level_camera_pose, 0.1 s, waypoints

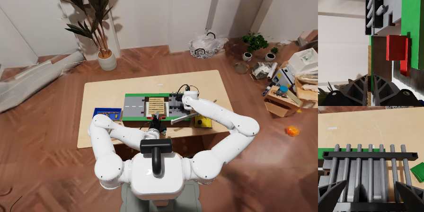R 156 1077 698, 0 82 58, 100 1 -2, 72. L -37 1115 613, 16 21 96, 0 98 -21, 4. Camera 1273, -2 86 52, 100 2 0
R539769424500582558600501498072 L491779403516521596500598479004

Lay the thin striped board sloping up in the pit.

R539769424500582558600500499073 L491790405519521596499598478000
